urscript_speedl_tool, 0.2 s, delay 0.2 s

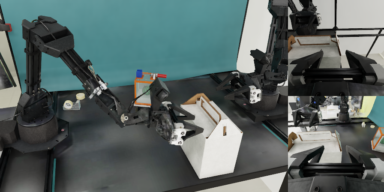R 277 418 768, -97 17 -18, -18 2 98, 60. L 148 422 587, 97 17 18, 18 -2 -98, 60. Camera 627, 0 49 87, 100 0 0

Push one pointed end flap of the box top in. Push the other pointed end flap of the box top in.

speedl(in_tool([0.002, -0.001, -0.008, 0.00, 0.00, 0.00]), a=5) # right
rq_move(0) # right
speedl(in_tool([0.007, 0.005, -0.009, 0.00, 0.00, 0.00]), a=5) # left
rq_move(0) # left
